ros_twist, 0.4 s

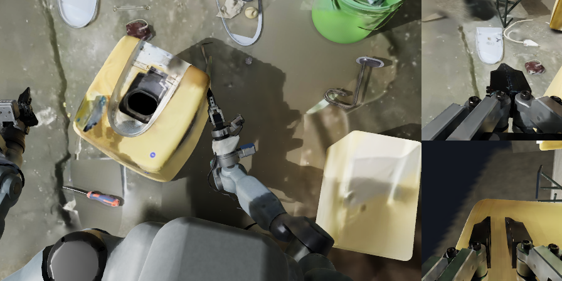R 501 120 280, 78 48 40, 34 20 -92, 15. L 337 568 433, 88 24 -42, 26 -97 0, 0. Camera 104 17 1443, 20 5 -98, 23 -97 0

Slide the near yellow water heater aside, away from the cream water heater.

right_twist: {linear: {x: 0.004, y: 0.010, z: 0.007}, angular: {x: -0.01, y: 0.03, z: -0.17}}
right_gripper: {position: 0.015}
left_twist: {linear: {x: 0.000, y: 0.000, z: 0.000}, angular: {x: 0.00, y: 0.00, z: 0.00}}
left_gripper: {position: 0.000}
